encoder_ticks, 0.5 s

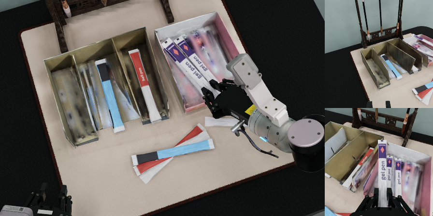R joints 37 60 -67 -112 70 15 -26, 489 -143 105, 75 38 -54, 45 -89 0, 17. L joints -2 87 48 -137 -65 -1 31, 364 199 147, 82 -34 -47, -38 -92 0, 28. Camera 179 49 1000, 31 -9 -95, -28 -96 0
2471,2732,1289,773,2850,2222,1757,17,2020,3033,2593,490,1310,2040,2403,28

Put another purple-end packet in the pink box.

2504,2701,1308,832,2902,2281,1737,13,2020,3033,2593,490,1310,2040,2403,28
